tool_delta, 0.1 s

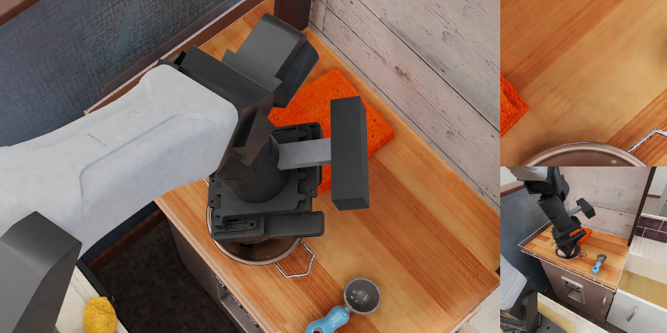R -2 724 245, 34 94 -4, -3 -3 -100, 53. Camera 758, 0 93 38, 100 0 0

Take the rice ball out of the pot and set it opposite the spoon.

R495501505502499499501
